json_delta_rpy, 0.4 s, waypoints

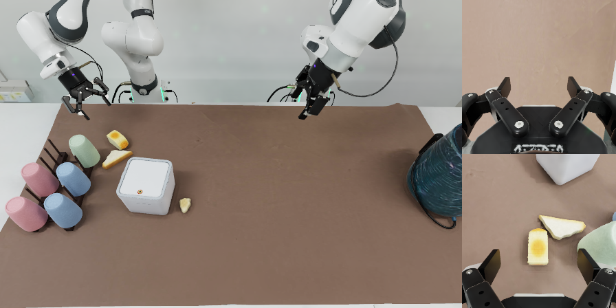R 334 -485 149, 39 48 -78, 78 -63 0, 88. L 450 175 289, 3 -34 -94, -100 -8 0, 87. Camera 1057 -55 879, -59 4 -80, 2 100 3

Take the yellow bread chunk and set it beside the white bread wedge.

{"right": {"position": {"x": -1.5, "y": 1.6, "z": 1.7}, "rotation": {"roll": 0.0, "pitch": 0.0, "yaw": -0.2}}, "left": {"grip": 1.00}}
